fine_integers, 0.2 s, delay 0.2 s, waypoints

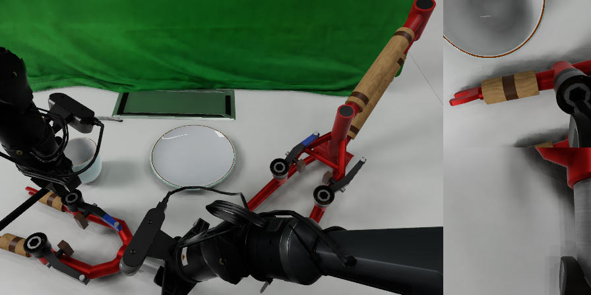R 227 111 13, 16 46 -87, 94 -34 0, 25. L 329 285 104, 4 0 -100, -57 -82 -2, 10. Camera 33 40 536, 67 -3 -75, 0 -100 3
22688,11108,1278,-22778,-16070,-5940,2487,32890,28472,10409,-29882,9435,-540,1032

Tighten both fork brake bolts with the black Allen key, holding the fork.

22591,10856,764,-22750,-16131,-5630,1700,30464,28603,11680,-31555,-1980,-528,0
